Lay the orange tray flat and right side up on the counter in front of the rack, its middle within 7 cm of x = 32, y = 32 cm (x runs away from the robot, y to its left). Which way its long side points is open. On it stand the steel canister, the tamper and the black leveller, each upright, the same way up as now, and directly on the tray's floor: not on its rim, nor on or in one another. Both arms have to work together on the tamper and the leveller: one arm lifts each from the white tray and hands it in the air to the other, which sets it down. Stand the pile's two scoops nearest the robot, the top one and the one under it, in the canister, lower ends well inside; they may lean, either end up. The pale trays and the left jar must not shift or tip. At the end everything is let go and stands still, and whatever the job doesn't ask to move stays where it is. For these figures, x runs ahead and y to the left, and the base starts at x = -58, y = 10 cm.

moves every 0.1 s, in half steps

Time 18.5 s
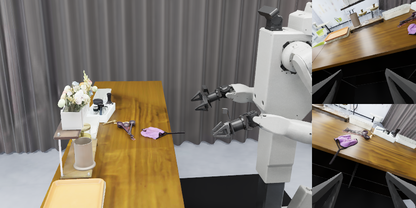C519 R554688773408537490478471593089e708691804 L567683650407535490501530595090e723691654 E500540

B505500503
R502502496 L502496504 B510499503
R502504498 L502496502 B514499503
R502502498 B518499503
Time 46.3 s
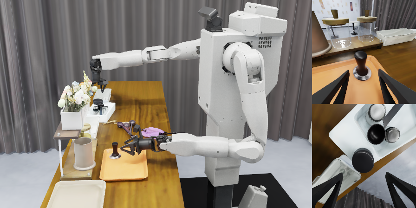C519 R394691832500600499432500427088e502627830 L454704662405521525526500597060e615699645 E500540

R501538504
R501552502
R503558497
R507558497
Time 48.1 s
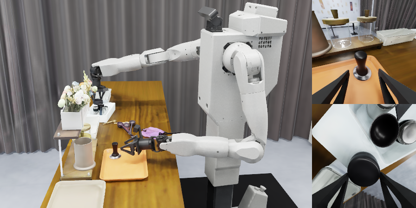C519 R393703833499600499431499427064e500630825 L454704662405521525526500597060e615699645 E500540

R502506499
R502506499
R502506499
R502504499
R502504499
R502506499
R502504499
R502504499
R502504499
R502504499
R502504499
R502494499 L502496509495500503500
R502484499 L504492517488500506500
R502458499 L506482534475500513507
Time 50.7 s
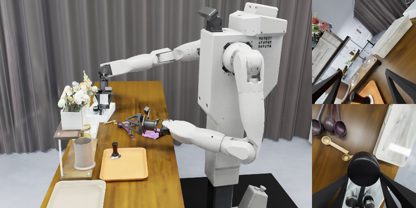C519 R415692775501593463408486463064e513633839 L457687695401497516507578563090e609699641 E500540

R541478374474524498490 L495498505
R539478374474524498490 L501498506
R538476371474524498490 L501500506
R538474371472524498490e515544487 L501500506
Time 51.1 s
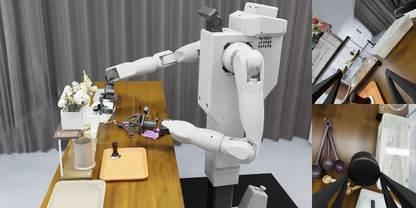C519 R423691753495586449403484483064e517638840 L456686695401497516507578563090e608699641 E500540

R541476366472524498490e513554478 L501500506
R547482359470524497490 L501500504
R556488357472522496490
R550484362472522496490
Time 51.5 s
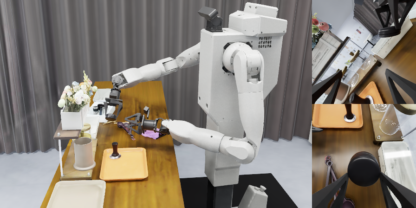C519 R432691727487576437401486505064e520649835 L456686696401497516507578563090e608699641 E500540

R542474364472522498490
R539472374474520498490
R540476382476518499490e521578437
R528478412482512500490e518560449
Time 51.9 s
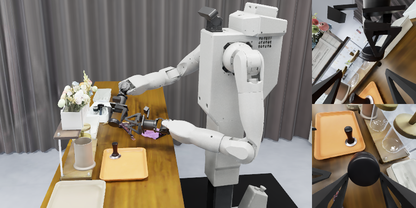C519 R440690704478567429403490521064e523662825 L456686696401497516507578563090e608699641 E500540

R519480437485508501490
R505478470492504500490
R489472495495502503490
R481470504497502505490
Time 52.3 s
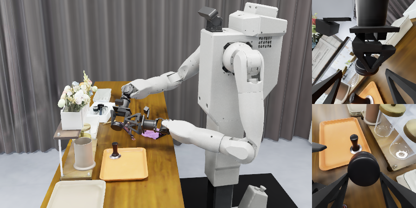C519 R444691697478564426403493523064e525668820 L456686696401497516507578563090e608699641 E500540

R483470502497500505490
R485472501497500505490
R485472501497500505490
R490476500
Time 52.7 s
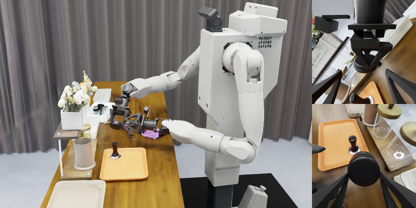C519 R442689698477563426403492524064e525668820 L456686696401497516507578563090e608699641 E500540

R494482499
R498492500
hold
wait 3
L488502499
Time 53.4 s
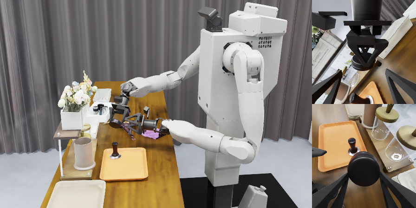C519 R442687698476562426403492524064e524667821 L456686696401497516507578563090e608699641 E500540

L476504497
L451502499500498498500
L434498501
L427492506
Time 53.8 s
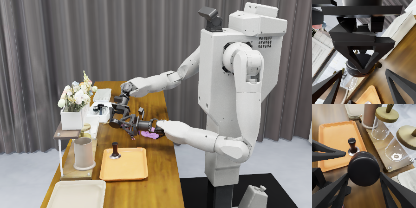C519 R442687698476562426403491524064e524667821 L448688696401498515508578562090e601699644 E500540

L431490507
L452490505
L471494501
L488496499502500500473
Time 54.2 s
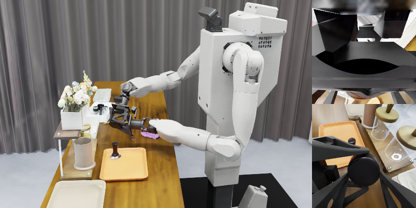C519 R442687698476562426403491524064e524667821 L439687697401497515507578562084e593699646 E500540

L496500499502500500473
L499500498502500500484
L499500498502500500487
L499500498500500500487
L499500498500500500487
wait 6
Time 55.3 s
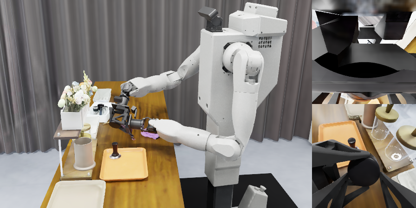C519 R442687698476562426403491524064e524667821 L439686697401497515507578562076e592699646 E500540

R500500500500500500514
R500500500500500500509
R500500500500500500507
R501512502 L500488500
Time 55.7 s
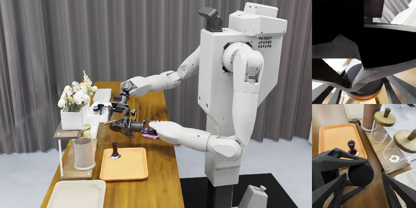C519 R441685697476561425403491524073e524667821 L439691697401501515510577563076e593699646 E500540

R503514503 L498478501501500506490
R504512501 L498480501
R504508501 L500490502
R502506500 L500496500
